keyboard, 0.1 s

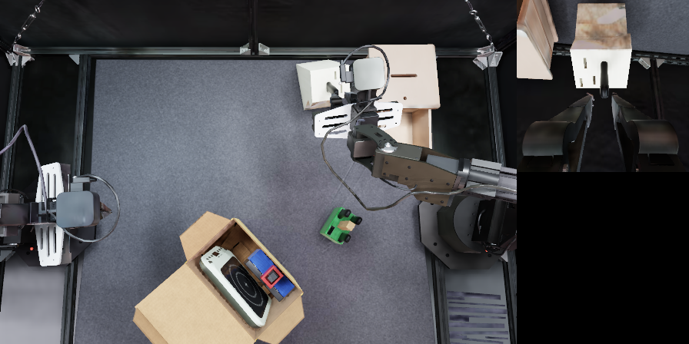R 163 663 247, -10 70 70, -99 0 -14, 18. L -268 629 21, 45 89 4, -10 1 100, 0. Camera 857, 0 99 14, 100 0 0

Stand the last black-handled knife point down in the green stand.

R> a2 f2 w2 z7
